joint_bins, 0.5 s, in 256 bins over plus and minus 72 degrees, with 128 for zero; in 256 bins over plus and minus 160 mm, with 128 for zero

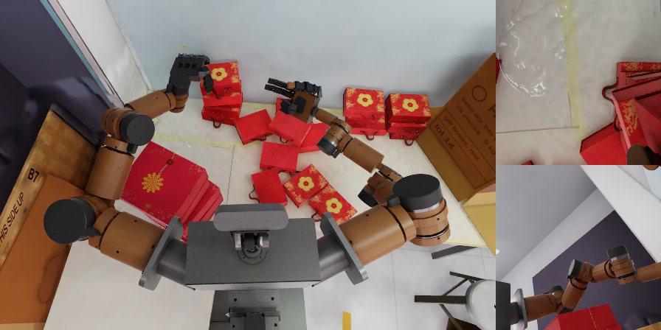R joints 136 -82 54 51 18 -14 -35, 659 -147 390, -11 73 68, -21 -68 70, 150, tips -94 -47 167, -182 -205 117, -160 -231 112, -37 -90 43, -19 -109 34. L joints -24 87 -123 47 -56 -35 71, 770 203 321, -13 -24 -96, 85 47 -23, 101, tips -84 44 166, -150 176 139, -119 192 143, -37 90 42, -19 109 35. Camera -213 -3 1569, 40 1 -92, -2 -100 -2

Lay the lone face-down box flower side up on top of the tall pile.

128 128 128 128 128 128 128 255 128 128 128 128 128 128 128 128 128 128 128 128 128 128 128 128 128 128 130 128 127 127 186 125 135 125 122 133 124 122 134 124 128 128 128 128 128 128
